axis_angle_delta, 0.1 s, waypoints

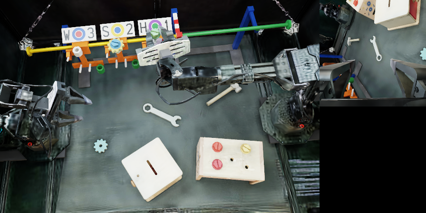R 201 18 346, 92 22 -32, 23 -97 -1, 25. L -7 246 260, -5 -80 -60, -43 56 -71, 62. Camera -309 23 1003, 37 -1 -93, -6 -100 -2

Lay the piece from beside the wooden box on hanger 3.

right position: 0.1 0.0 -0.6; rotation: -0.99 0.02 -0.16 0.5; gripper: 0.0
left position: -0.3 -0.2 -0.9; rotation: 0.91 0.40 -0.05 1.7; gripper: 6.4
